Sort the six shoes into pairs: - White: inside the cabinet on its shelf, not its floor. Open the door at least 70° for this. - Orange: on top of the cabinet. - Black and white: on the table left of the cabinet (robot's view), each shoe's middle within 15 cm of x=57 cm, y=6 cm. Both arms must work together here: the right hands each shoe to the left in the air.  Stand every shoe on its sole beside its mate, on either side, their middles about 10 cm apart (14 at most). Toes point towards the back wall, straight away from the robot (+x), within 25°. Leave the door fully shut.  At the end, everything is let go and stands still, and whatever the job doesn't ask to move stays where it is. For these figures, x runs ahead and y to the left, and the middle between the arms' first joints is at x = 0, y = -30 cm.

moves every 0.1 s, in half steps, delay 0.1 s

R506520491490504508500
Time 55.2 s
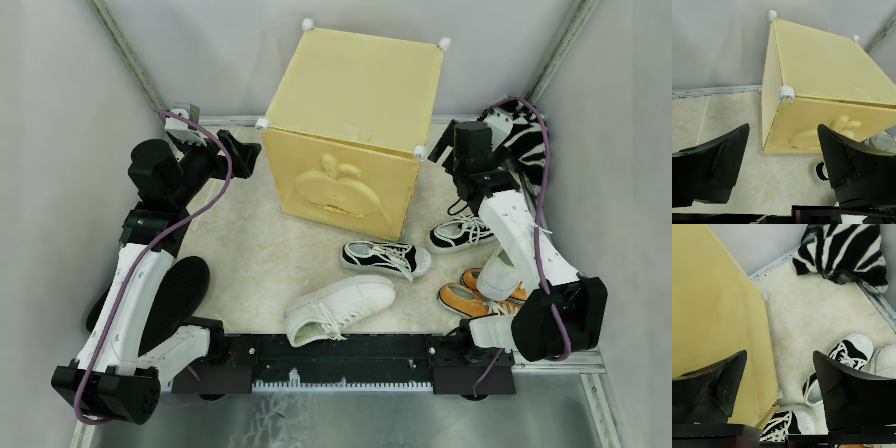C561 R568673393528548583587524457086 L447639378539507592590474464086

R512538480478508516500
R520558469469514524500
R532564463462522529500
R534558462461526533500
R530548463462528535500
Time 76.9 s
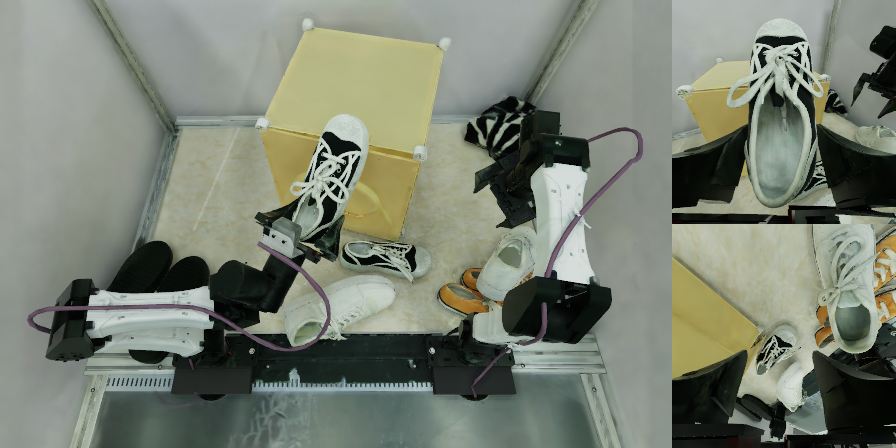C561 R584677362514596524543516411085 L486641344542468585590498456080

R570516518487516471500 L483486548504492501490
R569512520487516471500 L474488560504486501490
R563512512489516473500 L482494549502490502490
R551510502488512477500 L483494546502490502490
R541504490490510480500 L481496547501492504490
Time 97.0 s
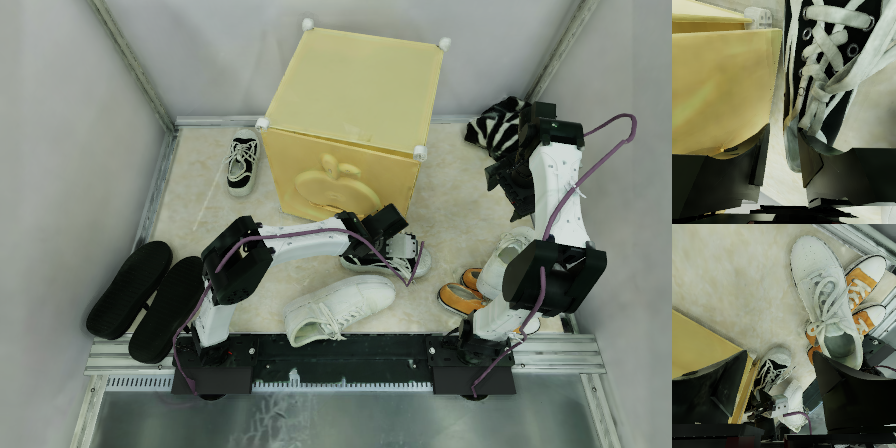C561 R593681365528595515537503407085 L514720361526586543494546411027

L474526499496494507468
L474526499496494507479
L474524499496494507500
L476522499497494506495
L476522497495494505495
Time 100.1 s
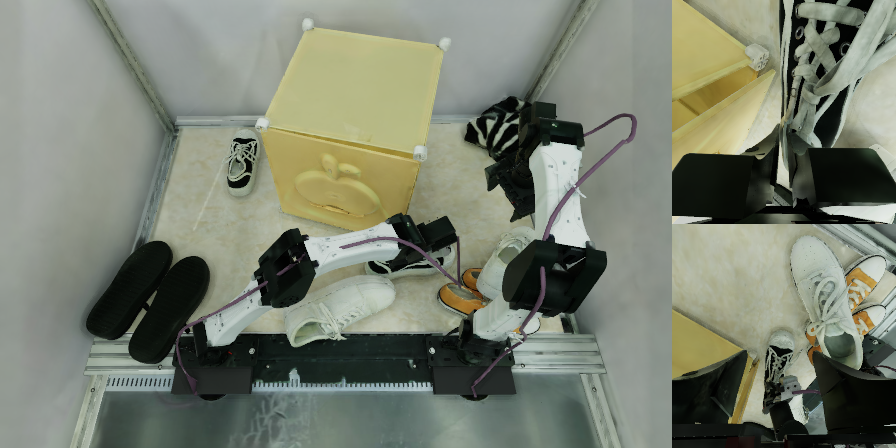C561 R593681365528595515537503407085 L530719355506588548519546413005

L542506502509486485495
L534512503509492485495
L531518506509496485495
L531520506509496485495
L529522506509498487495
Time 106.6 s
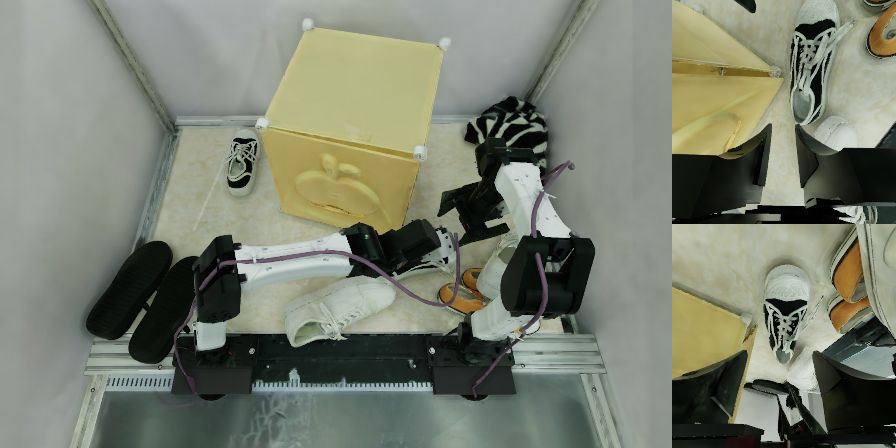C561 R562701357489599499531503405085 L529693343546572553528545415027

R423536487486508530500 L507448465507522453540
R421538485484508529500 L502444460509524443540
R436534481485506524500 L481450449512528437540
R455526481484504517500 L482436448513530431520
R475512491490506510500 L488426449517532426516
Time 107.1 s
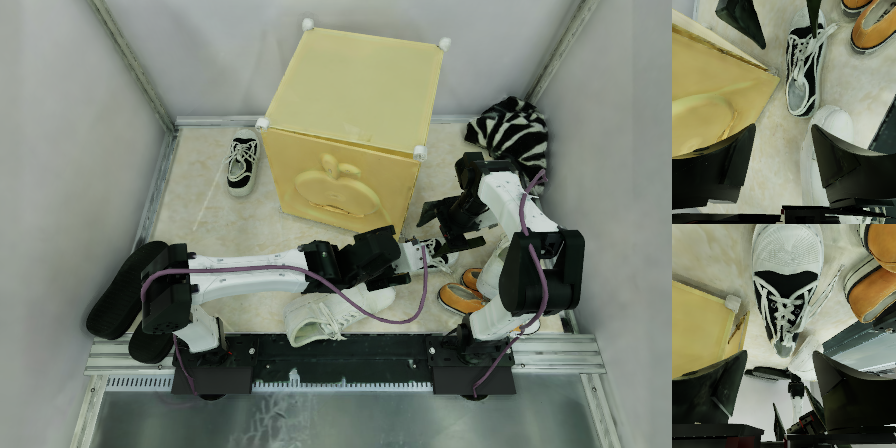C561 R552707354477597494529501404085 L520691337564558551530542415079

R485508495492504509500 L488430449517532426506
R485508493493504507500 L500442457514528442500
R485508491493502507500 L501448464512524447500
R486508489491502506500 L502450468511522453500
R486508489491502506500 L490464469510520457500
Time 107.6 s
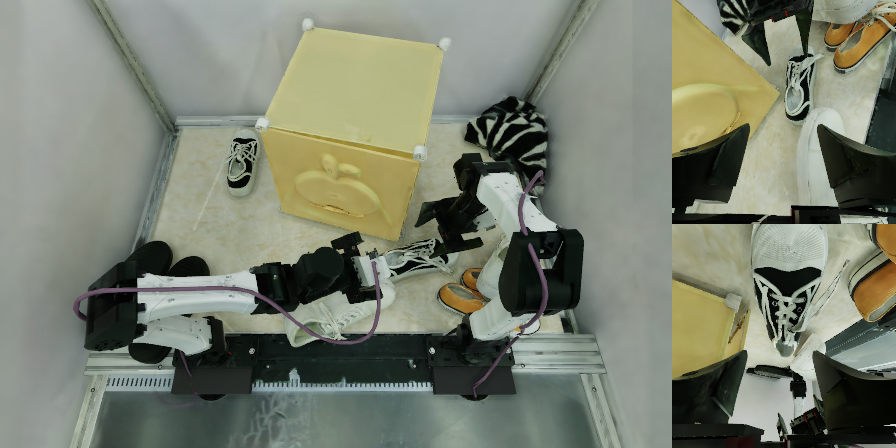C561 R551707354476597495528501404085 L514687332581533548534540415085

R487506491491502506500 L491466472509518463500
R491506492493502505500 L496462477509516467500
R497502495 L498468479507516473500
L496476481507514477500
L494480480506514479500
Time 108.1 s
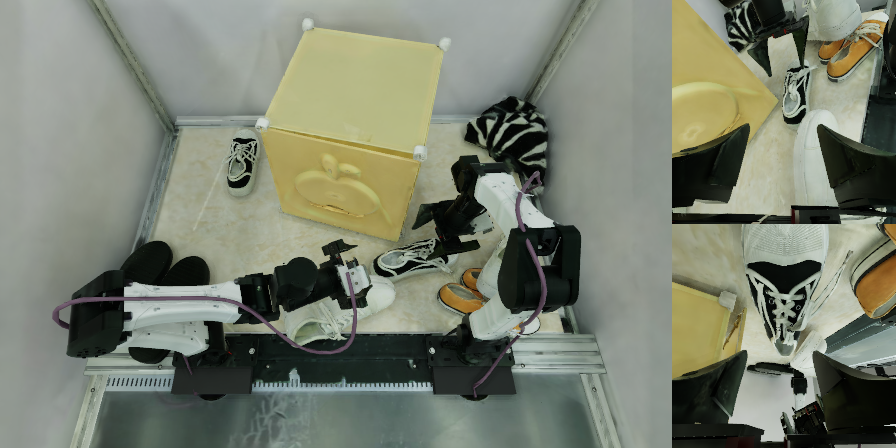C561 R550708353473596492527499404085 L510685329587522544534539414085

L497482483506514481500
L501488486503510484500
L502492488500508488500
L502492490500508490500
L502492490500508492500
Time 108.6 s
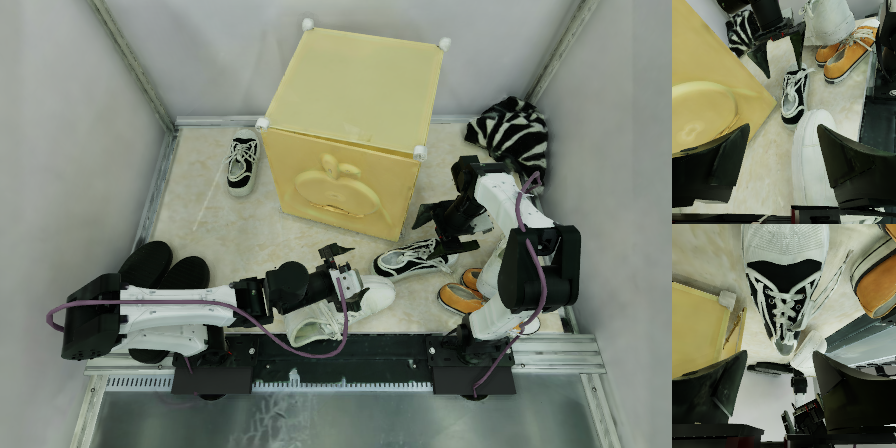C561 R550708353473596492527499404085 L509686328588519543534538414085

L504490491500508492500
L504488491502508490500
L504488491502508490500
L504488491500508490500
L504490493500506492500
L503490494501504494500
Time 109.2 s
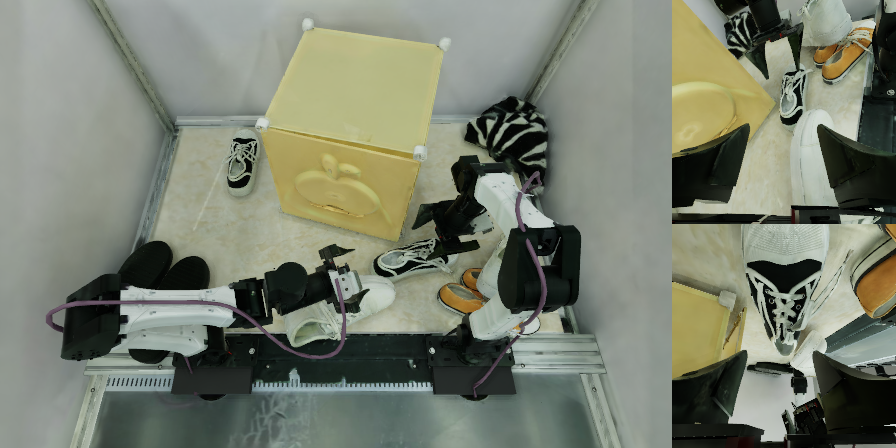C561 R550708353473596492527499404085 L510686327590517541532538413085

L502492498
hold
hold
hold
L498504502
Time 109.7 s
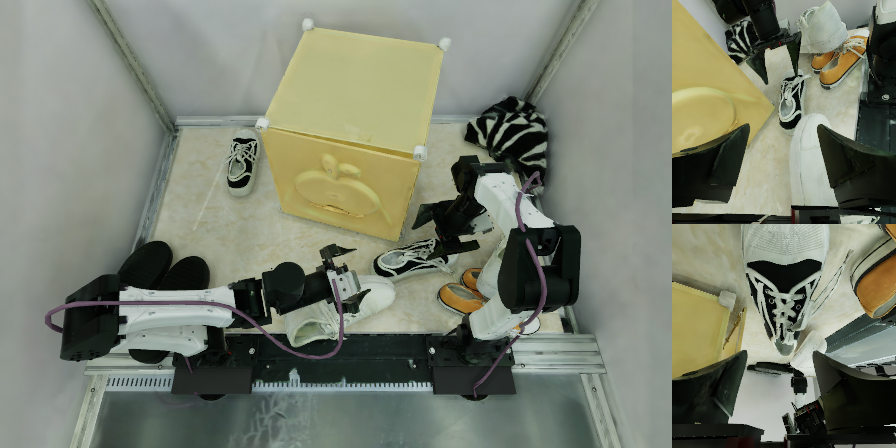C561 R550708353473596492527499404085 L510684327590515540532537413085

L498504502
L498504502
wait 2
R493522505502500498500
R488546508504500499500
R481574504
R475592501
R480574506
R480570508
R479566512506502501500
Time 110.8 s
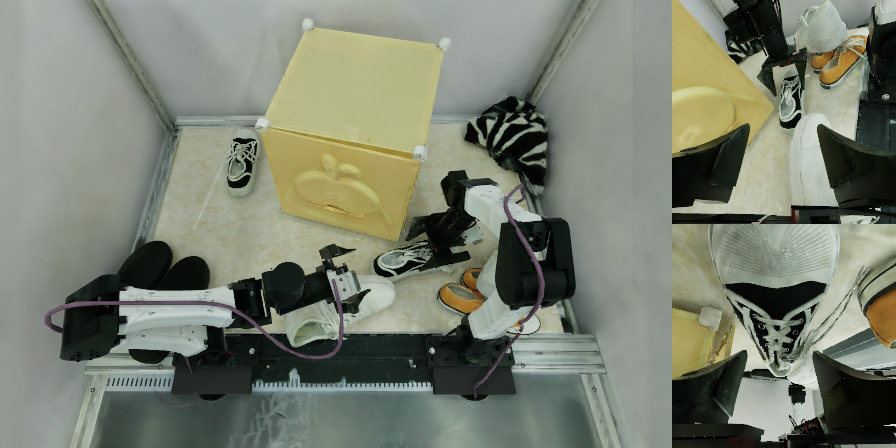C561 R547721351474596491528498404085 L510684327590515540532537413085

R477568504502502502500
R478568498
R484550501
R488540500
R489538494
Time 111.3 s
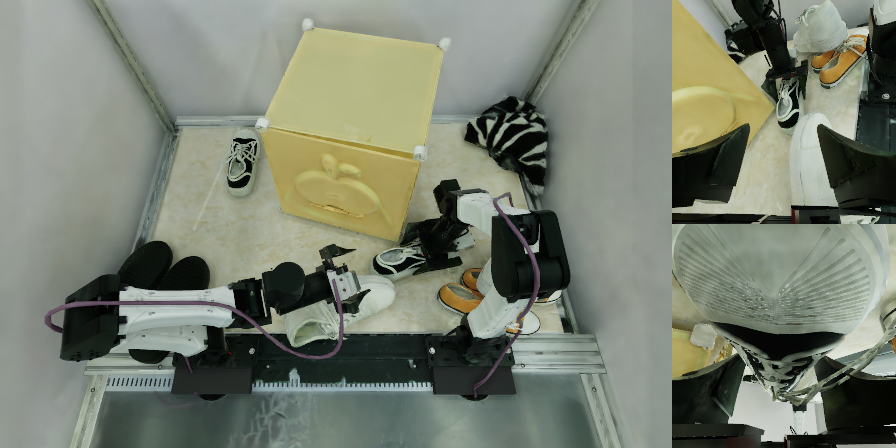C561 R544729352472596493528501404085 L510685327590515540532538413085

R493526495494502499500
R496512499
R498510498
R500508498
R502504498496500497500
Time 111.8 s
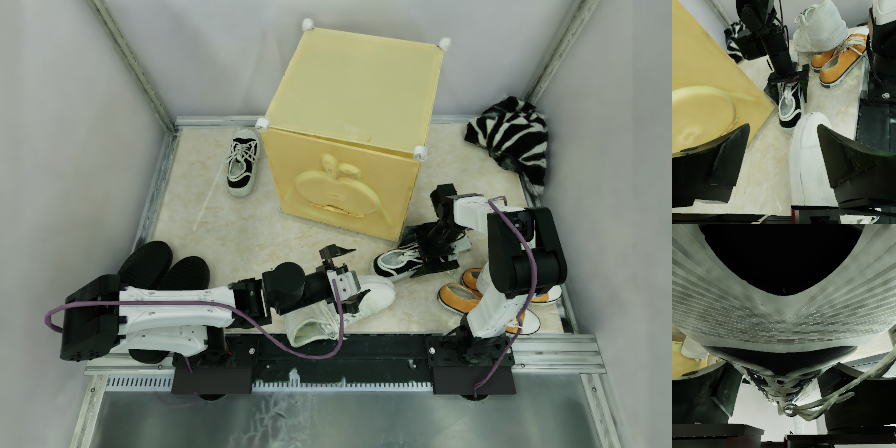C561 R544731351472596492528500404085 L510685327590516540532538413085

R502504498498500498460
R502502500498500498460
R502502498498500498460
R502502498498500498460
R502502498498500498460
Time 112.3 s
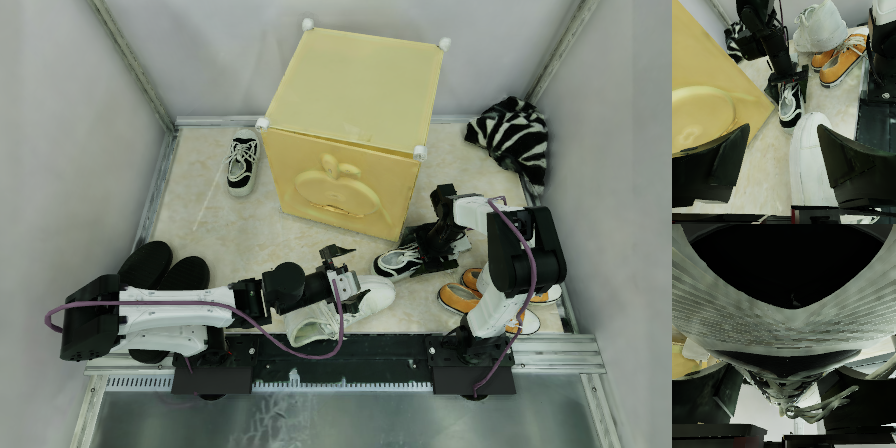C561 R544732351472596492528500404082 L510685327590516540532538413085

R510480492496500497490
R517458487494498497490
R523436486
R525416489
R517418505506500503490
R512430513509500504490
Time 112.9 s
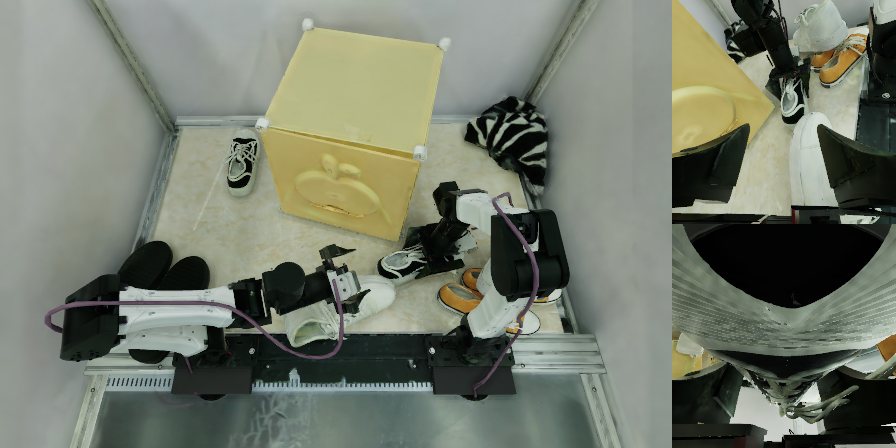C561 R547725349476596488528495404082 L510685327590516540532538413085

R504454509507500504490
R501468506505500505490
R500472508507500505490
R500472512509500506490
R501472515509500506490
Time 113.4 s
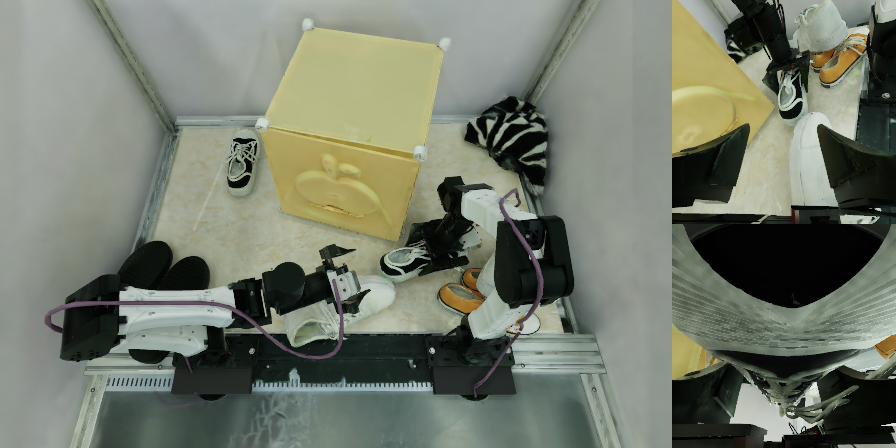C561 R547723349476596488528494404082 L510685327590516540532538413085

R499472514509500506490
R499474514509500506490
R496480511507498505490
R495490505
R494498501
R496500499
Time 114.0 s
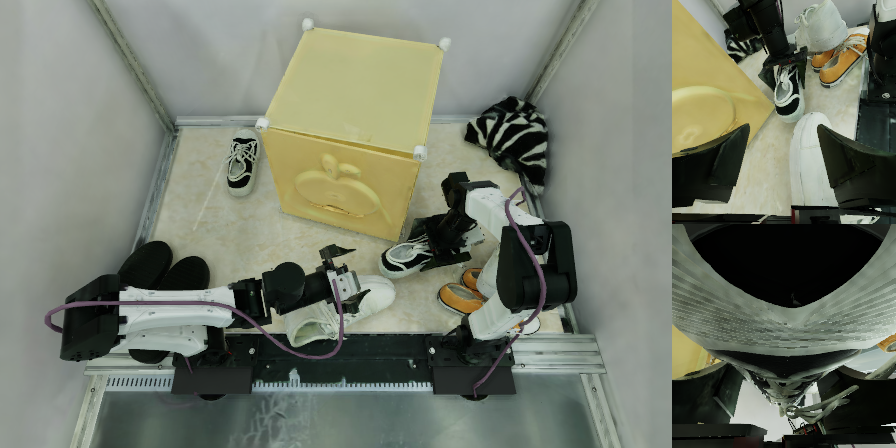C561 R548719350475596492528499404082 L510685327590516540532538413085

hold
hold
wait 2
R511498506511496494490
R522492512523490488490
R535480517534484482490
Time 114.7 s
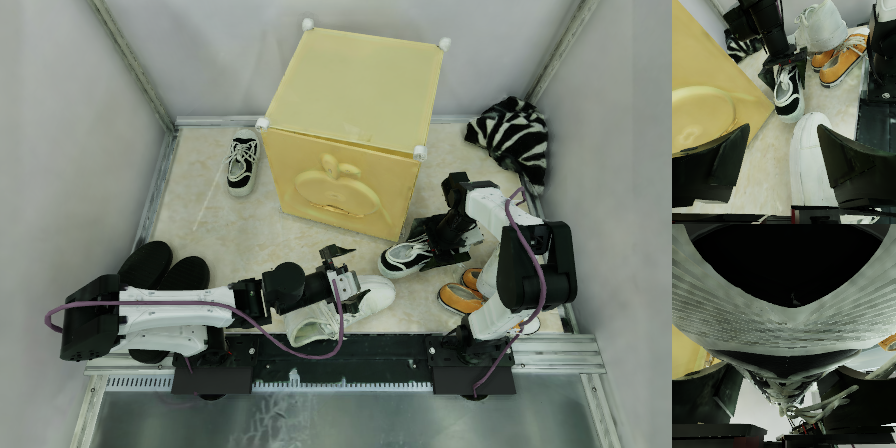C561 R548719350474596493529501404082 L510685327590516540532538413085

R548470517544480474490
R553454510545478470490
R557444501541478467490
R545464497528484473490
R534456492525490478490 L506496501500500498500
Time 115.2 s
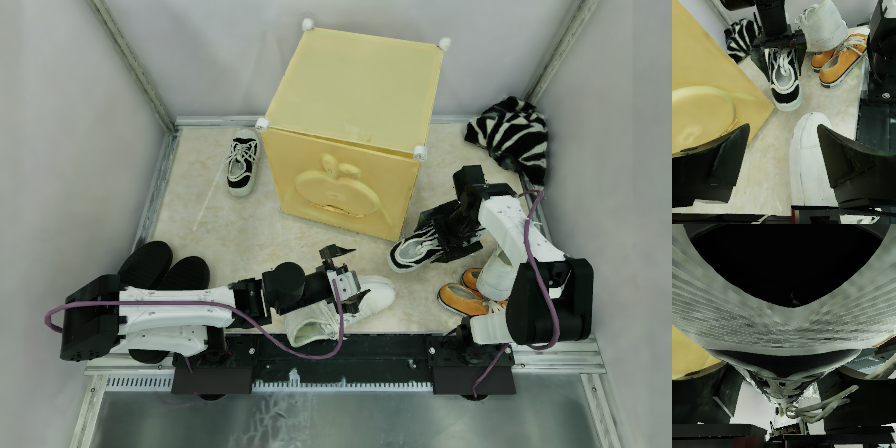C561 R553707352483597516541522412082 L510685327590516540532538413085

R523444496525494485490 L509494504501502496500
R518438500529498489490 L511492504
R496428499528504501490 L533500517501502494500
R478432498524510513490 L552510526503504494500
R478454500514512513490 L550510524503504496500
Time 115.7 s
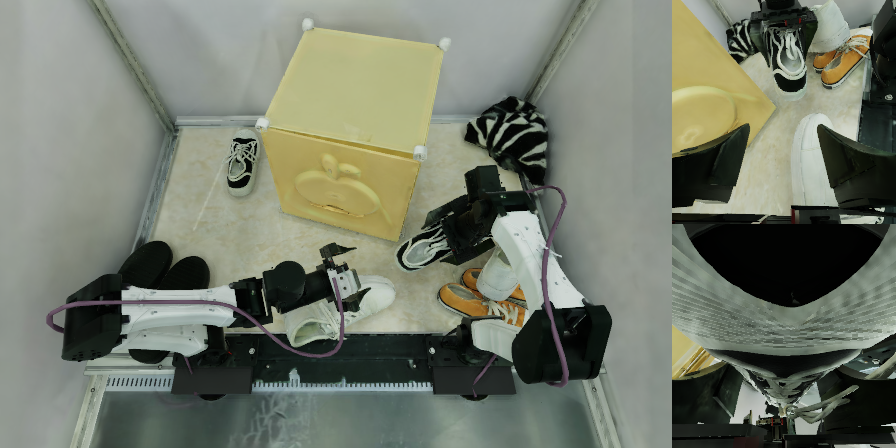C561 R554697349484595528543532416082 L512687329590517541532538413085

R479476504506512513490 L552498525504504493500
R480490508502512509490 L553476523505506485500
R482498511500510508490 L556474525505504485500
R483500513503508507490 L550484526502504488500
R485502513503508505490 L543484519502504488500
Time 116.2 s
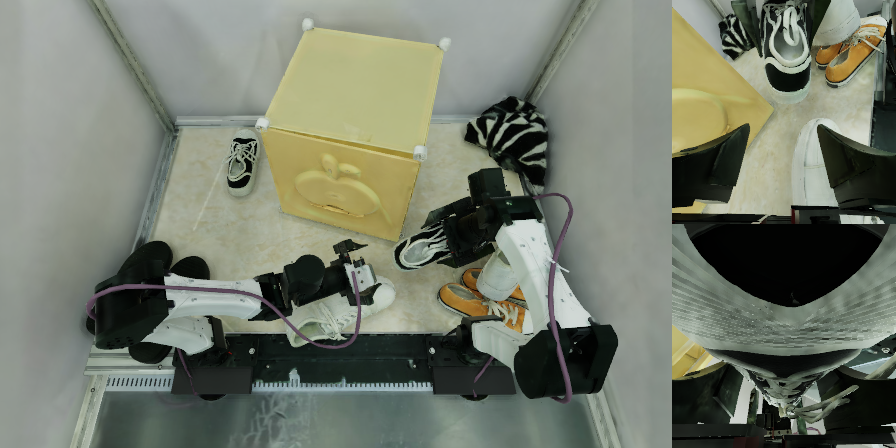C561 R552694346479594528537534413082 L518693334589518541532538413085

R487504512503508505490 L538480516504504489500
R491504515504506503490 L532482512502504490500
R495506515504504501490 L528486512502502492500
R497506518504504499490 L526488511501502494500
R498506520507504497490 L526492511
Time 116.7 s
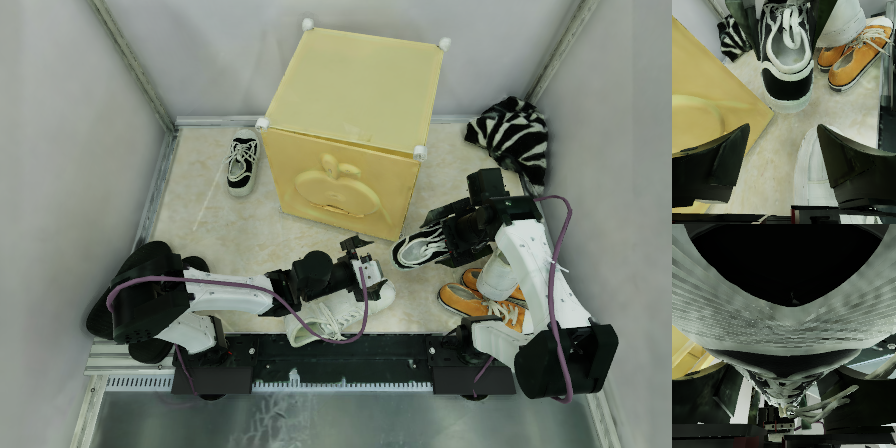C561 R551694347479594528535534412082 L521694336590517541532538413085

R500508520507504497490 L524494511501500496500
R498508520507504497490 L523490509
R498508520507504497490 L519486506501502494500
R498508520507504497490 L517482505502502492500
R500508520507504497490 L515482505502502492500
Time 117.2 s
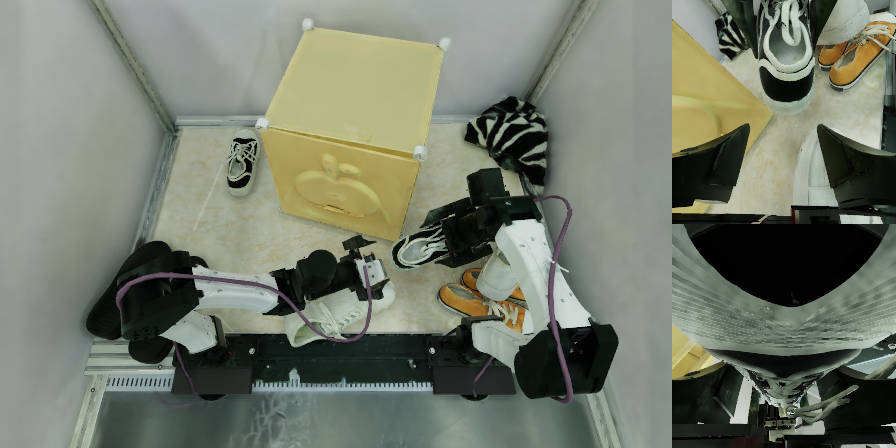C561 R551694347479594528534534412082 L522695337589518541532538413085

R500508520507502497490 L516482503502502492500
R500508520505502497490 L516484503501502494500
R501508516 L514486503
R500508510 L510490502
R503508505 L506494501
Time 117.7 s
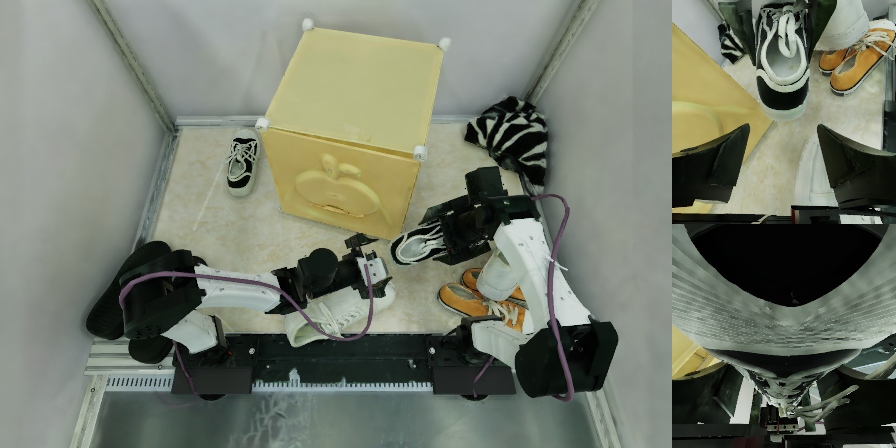C561 R551694349479593530534536413082 L524693337590515540532538413085

R502504500
hold
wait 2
L509496504499500496500
L521490508499498494500
L538490516498498491500
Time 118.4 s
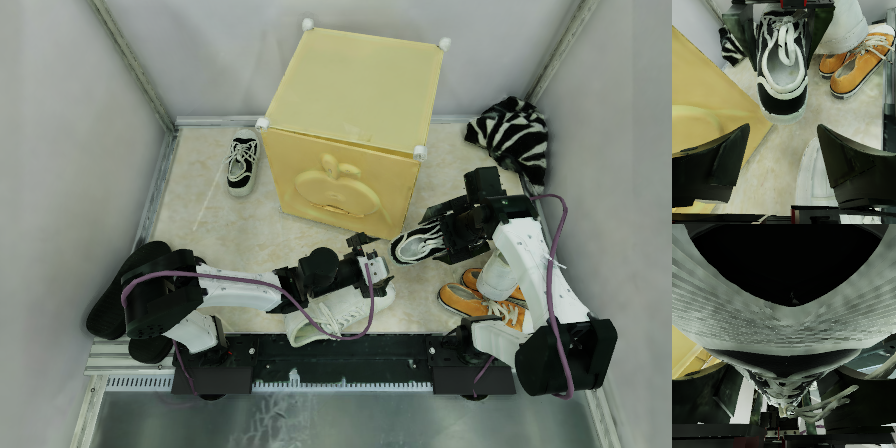C561 R551695349480593530534536413082 L525693338590515540532538413085

L549492522498498491500
L555496523497500493500
L557502523
L553506521
L549508518496502499500
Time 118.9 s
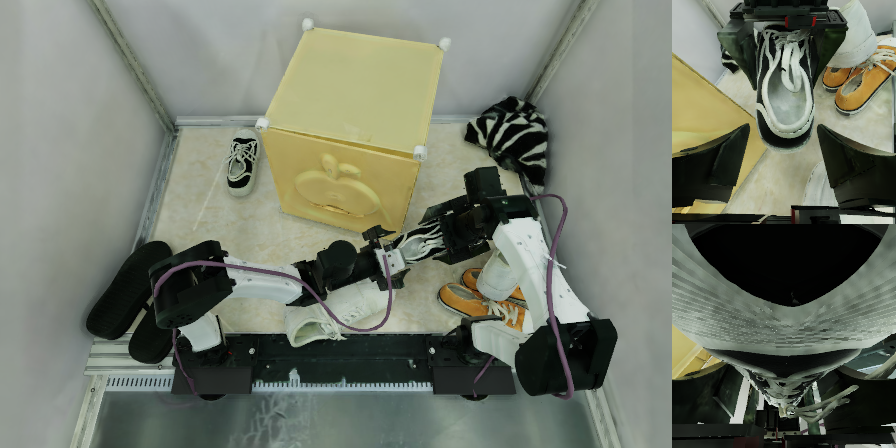C561 R551695349480593530534536413082 L536693343591512540534537413085

L532508512
L524508511
L521512508495500503500
L521516506495500505500
L517518505495500505500
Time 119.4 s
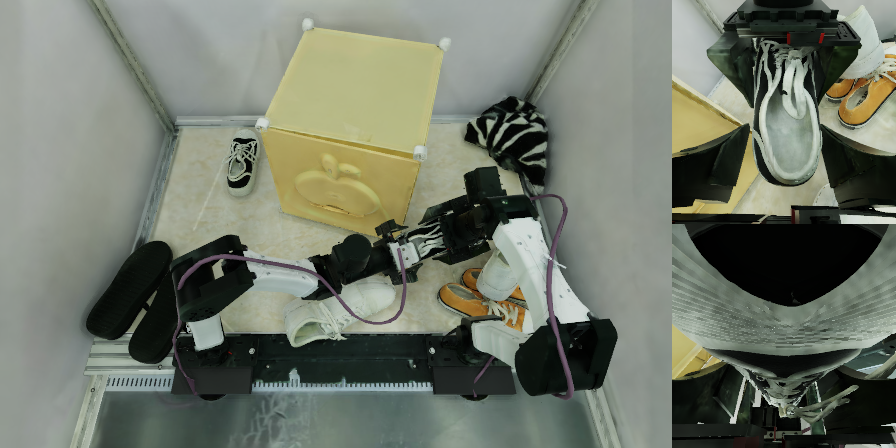C561 R551695349480593530534535413082 L543693346591511540533536413085

L511518504495500505500
L511518504497500506500
L511516504497498506500
L509514504497498506500
R496498499 L507508504
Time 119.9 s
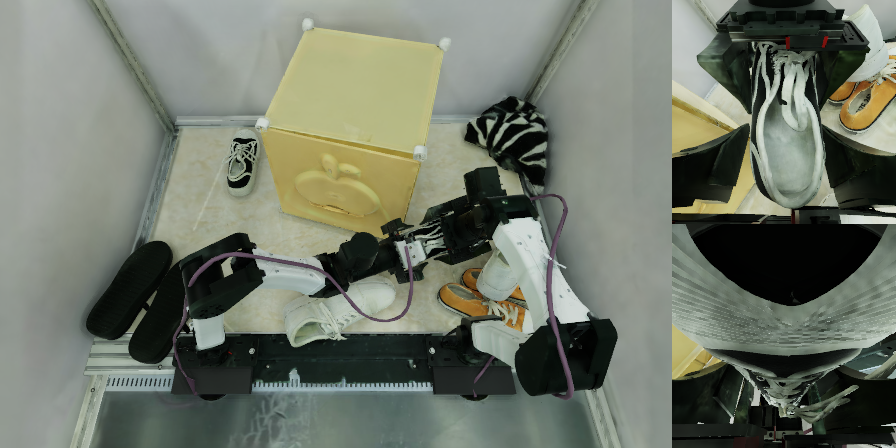C561 R552695349483594530534535412082 L545695347591513539533536413085

R492496498 L504504503
R490496498501498506490 L504502501
R490496498501498506490 L502498500
R490496498501498506490 L502496500500498500500
R490496498501498506490 L502496500500498500460
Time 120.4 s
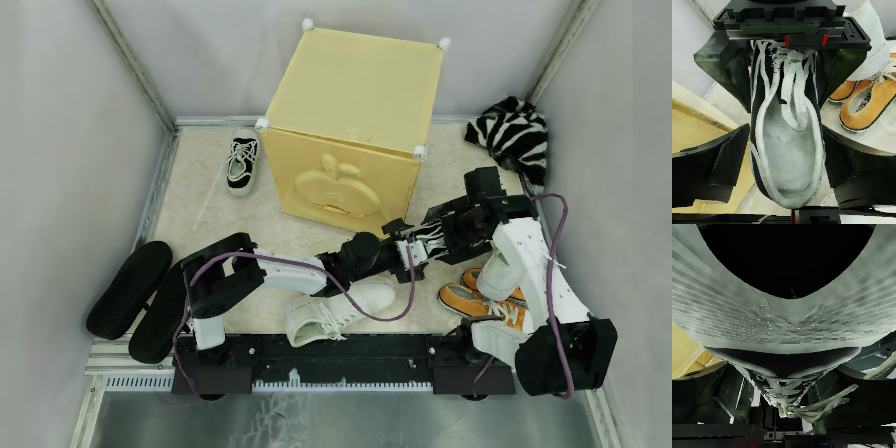C561 R552695349483594530534534412082 L545695347591513539532536413085

R490496498 L502496500500498500460
R493496496 L502496500500498498460
R493498496 L502496500500498498460
R493498496 L502496500500498498460
R493498496 L502496498
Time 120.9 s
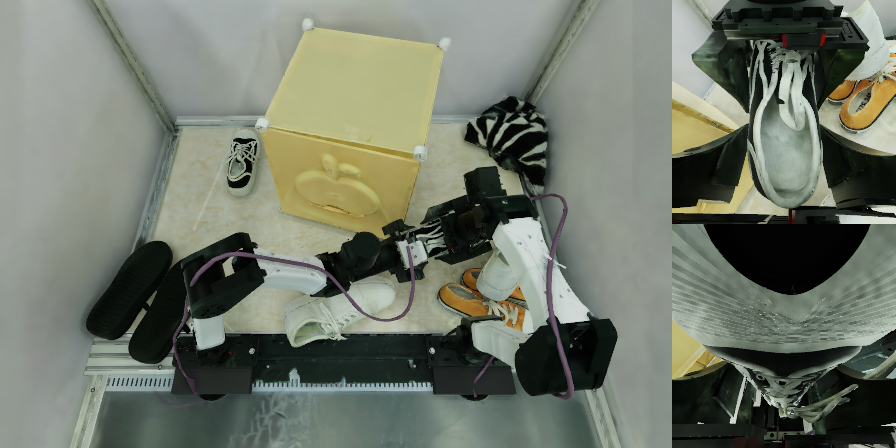C561 R552695350483594531533535412081 L546695347591513539532536413081

R493498495 L502496500
R493498496 L502496502
R493498496 L501496504
R493498496 L502496502
R493498495 L502496502
R493498495 L502496502
R493498495 L500496502
R493500495 L500496502
R493500495 L500498502
R493500495
R493500495
R493500495
R493500495497498504514 L502488502499498496490
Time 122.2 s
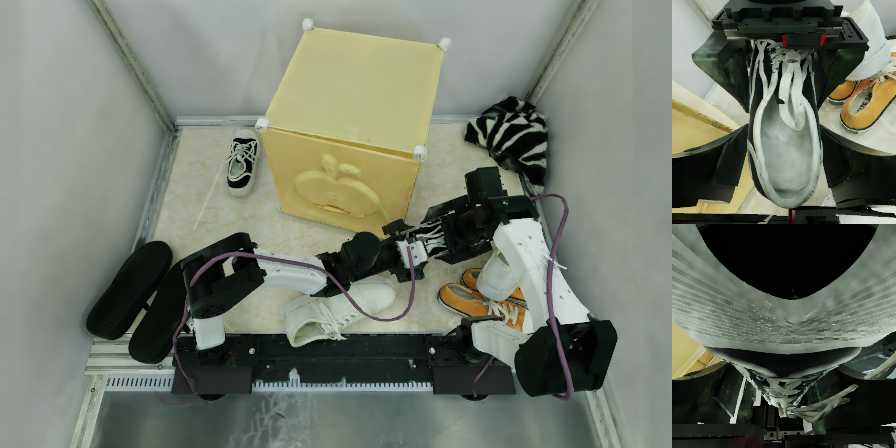C561 R552695350482593531533536413081 L546695347591513539532537413081

R493500495497498504505 L503480505502498492490
R495498493497498504505 L505472505502498490490
R515504495498504491500 L508456502505500487490
R535504497496506481500 L509446498505502483490
R544498494494508476500 L509440498507502483490
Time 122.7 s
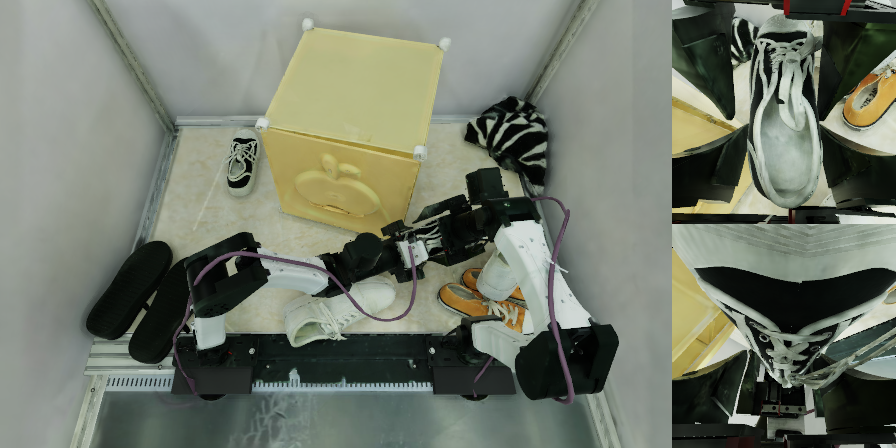C561 R546691347467590529533540414085 L545697348590516541534536413081

R557480489495508473500 L507444497507504483490
R568460487498508471500 L507444497507504483490
R580442487500508471500 L507444497507504483490
R587438482496506469500 L507444495507504483490
R579458483494506470500 L507444495507504483490
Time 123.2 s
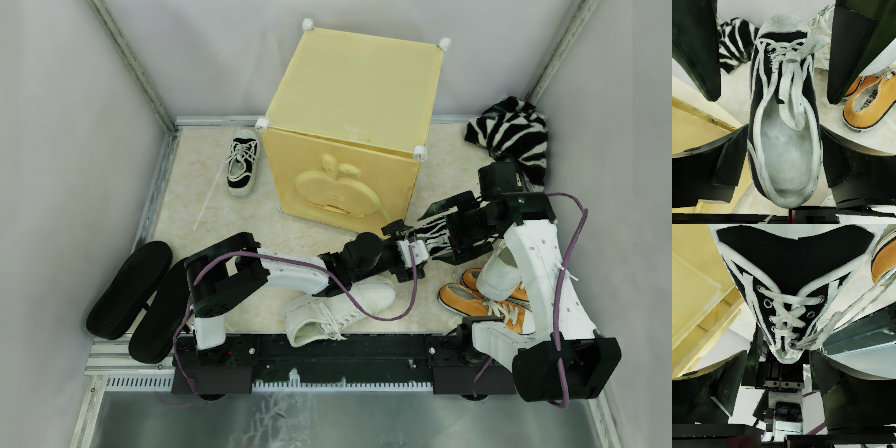C561 R549680345465589531533542415085 L545697348590515542534536413081

R584466486496500467500 L495444495508504481490
R594474490499496465500 L483448493507504483490
R598472497501496464500 L475456491507502485490
R609472507508492461500 L457474481506504491490
R612478510512488460500 L440498476505504495490
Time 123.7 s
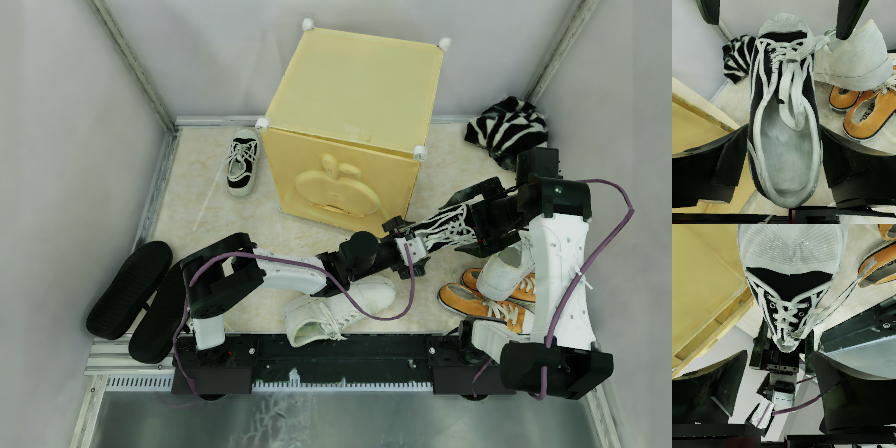C561 R558668344467587537537548420085 L545689347591505542537536414081

R621482516514486458500 L430516474
R624484524519484455500 L425504469508506500490
R620484532524482452500 L423482467511506494490
R601494526517486456500 L436470471514506492490
R581502522517486456500 L450442472519506487490
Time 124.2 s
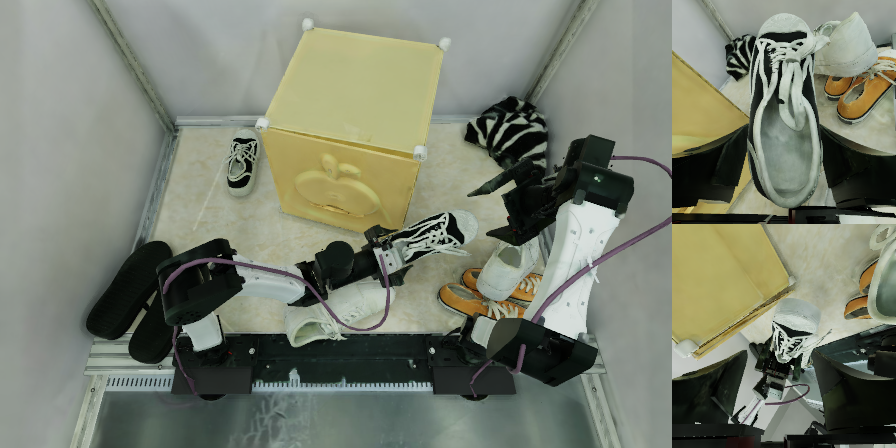C561 R572661349472581551549558434085 L533689342592503540536537414081

R569506524516488458500 L463428472522506484490
R564508525519490457500 L461426468523506484490
R563510521514498462500 L469452471518506491490
R561512520514500460500 L465452479518504491490
R559518522512500462500 L463454482516502493490
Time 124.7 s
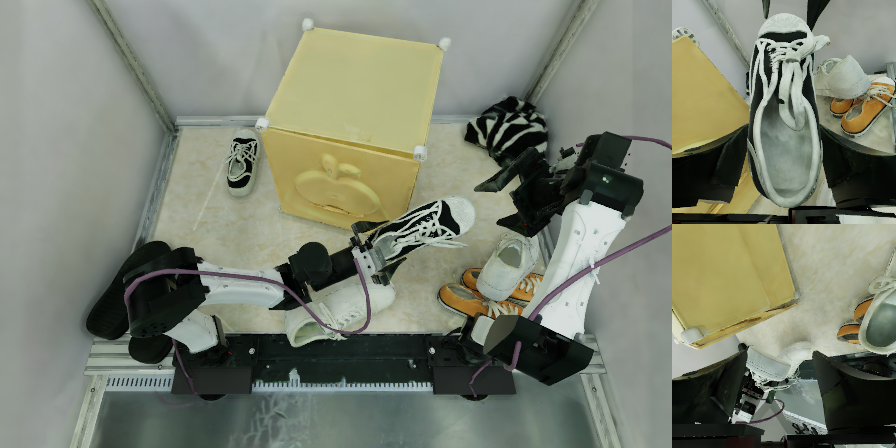C561 R574658352472575560561562451085 L528672340591486539541541418081

R558522526514498462500 L456450485518502491490
R559522524509500463500 L460460488516500493490
R558520528511500463500 L456460493516498493490
R559518530514500462500 L453466501516496493490
R559518532516498462500 L446464508516492493490
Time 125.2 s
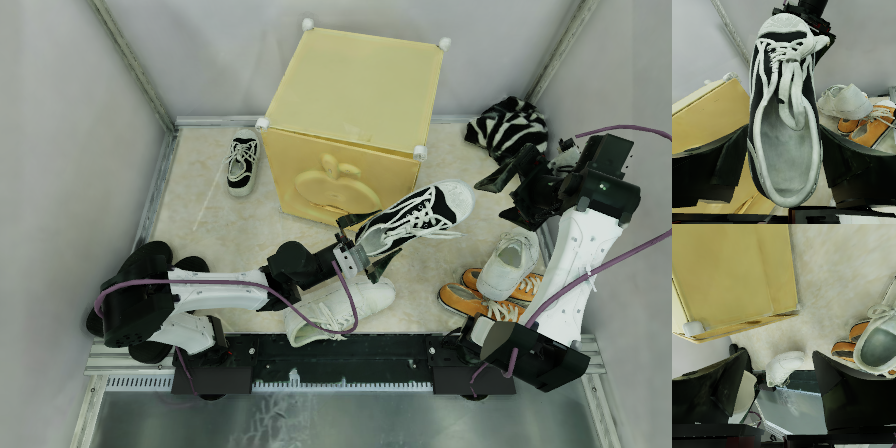C561 R575657355471568567570563466085 L521658337589472537546543422081

R558518528511502463500 L453476509513494496490
R557516532513502464460 L450472515511492494490
R559516534515502464460 L449476521509490496490
R556514535519500463460 L444476528509486496490
R557516532515504466460 L455492522506488499490
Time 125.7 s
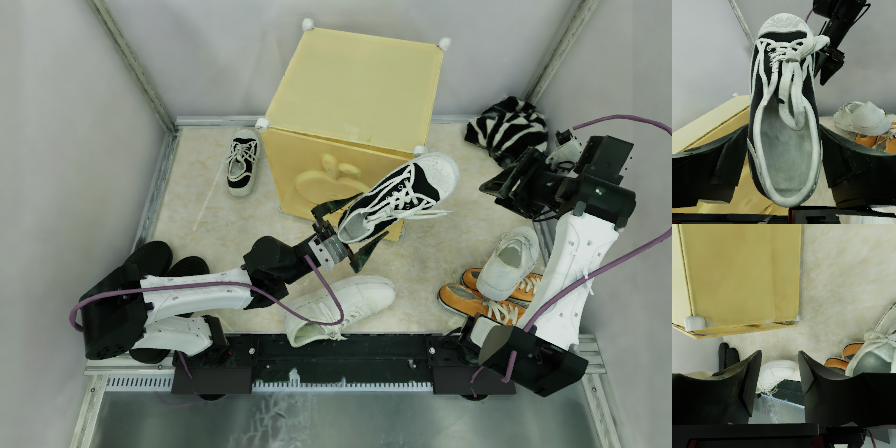C561 R575656358469561573578561483042 L512645341582459540556543429081

R557514534515506466460 L454494526504488499490
R558512536515506464473 L453496532502488498490
R559512540517504465500 L445492542501484496490
R558514536515506466500 L452498535498486498490
R556512537517506467500 L450498535496486497490
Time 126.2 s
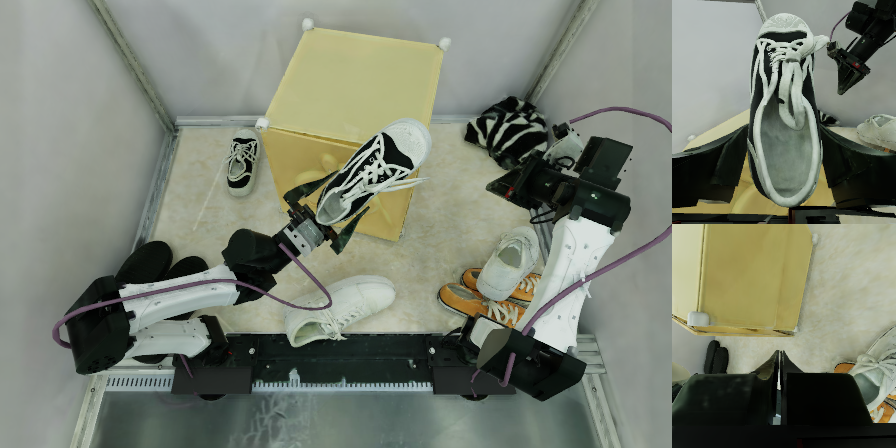C561 R575654361466552578583556499000 L501635347573449545567540437081

R556512537519504465500 L448500539496486497490
R555510541521504463500 L439498549494482497490
R556510537517508467500 L453508540494486499490
R555510539518508469500 L455510540492486500490
R555508541521506467500 L453514544490484500490
